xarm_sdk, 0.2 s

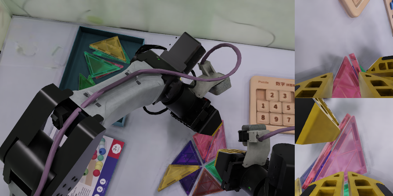R 239 -143 41, 58 49 -65, 27 -87 -41, 4. L 297 -108 50, -22 -67 -71, -53 -53 66, 29. Camera 56 -2 817, 35 4 -94, 11 -99 0
right.set_servo_cartesian([238.8, -143.0, 41.2, -147.5, -39.6, -5.1])
right.set_gripper_position(36)
left.set_servo_cartesian([296.9, -108.2, 50.0, 137.1, -13.6, -32.4])
left.set_gripper_position(265)

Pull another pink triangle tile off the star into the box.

right.set_servo_cartesian([238.3, -143.0, 40.6, -147.4, -39.0, -4.9])
right.set_gripper_position(37)
left.set_servo_cartesian([299.5, -107.2, 55.7, 136.8, -14.1, -32.6])
left.set_gripper_position(113)
